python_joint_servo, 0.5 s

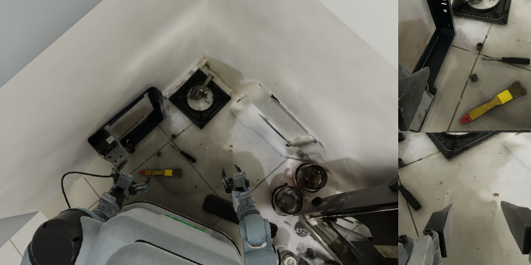R joints -97 63 12 112 4 -23 -11, 293 -84 161, 58 44 -69, 60 -80 -1, 49. L joints 140 -73 -32 -129 -11 1 -6, 168 231 251, 76 -6 -64, -8 -100 0, 101. Camera 202 10 1358, 15 6 -99, 37 -93 0
right.servo_j([-1.688, 1.108, 0.205, 1.959, 0.067, -0.403, -0.192])
right.gripper.move(0.049)
left.servo_j([2.442, -1.282, -0.553, -2.255, -0.195, 0.012, -0.098])
left.gripper.move(0.101)

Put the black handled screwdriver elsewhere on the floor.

right.servo_j([-1.229, 1.156, -0.179, 1.662, -0.143, -0.512, -0.477])
left.servo_j([2.788, -1.242, -0.655, -2.208, -0.301, -0.289, -0.092])
